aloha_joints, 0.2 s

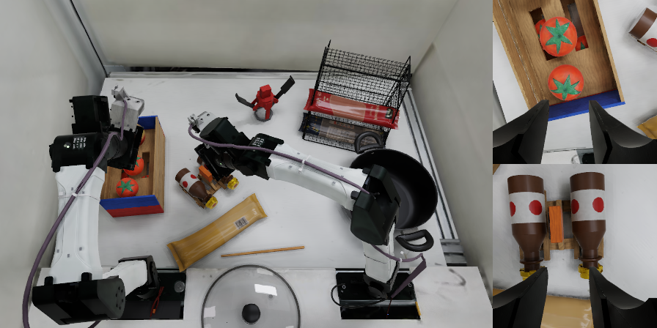R joints 59 113 100 -35 10 10, 290 119 159, 49 47 -74, 69 -72 1, 36. L joints 6 66 79 -66 2 20, 261 336 248, 59 1 -81, -21 -96 -16, 36. Camera -155 46 951, 49 -1 -87, 0 -100 1
[0.100, 1.159, 1.380, -1.149, 0.041, 0.352, 0.41, 1.025, 1.964, 1.750, -0.618, 0.183, 0.181, 0.41]

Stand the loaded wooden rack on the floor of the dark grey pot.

[0.189, 1.115, 1.367, -1.078, 0.092, 0.270, 0.41, 1.035, 2.054, 1.830, -0.647, 0.149, 0.178, 0.41]
